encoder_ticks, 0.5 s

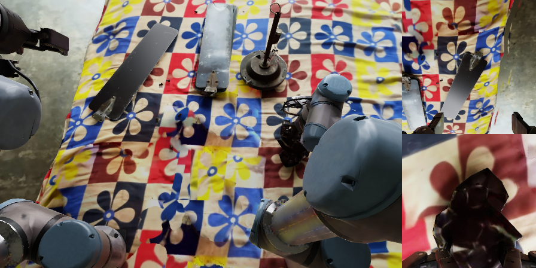R joints 68 -91 142 -140 -90 -4, 364 -307 21, 0 0 -100, 30 95 0, 58. L joints 71 -127 112 -102 -82 -15, 371 359 426, 50 -2 -87, 3 100 -1, 88. Camera -49 33 873, 45 -2 -89, 1 -100 2
2825,1012,3663,450,1025,2005,58,2854,601,3318,883,1117,1880,88

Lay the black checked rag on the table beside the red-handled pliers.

2822,1019,3673,433,1025,2006,18,2854,601,3318,883,1117,1880,88
